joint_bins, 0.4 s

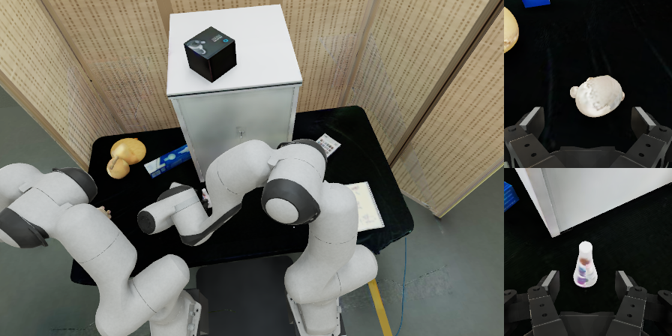R joints 11 22 52 -127 -68 115 91, 366 142 147, 56 -31 -77, -49 -87 1, 56. L joints 35 38 24 -100 -44 99 109, 402 633 97, 18 -61 -77, -96 -28 0, 85. Camera -158 -39 1191, 52 -4 -85, -11 -99 -2

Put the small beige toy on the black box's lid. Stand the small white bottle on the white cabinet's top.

130 136 122 130 119 129 132 168 126 125 126 115 126 137 132 255
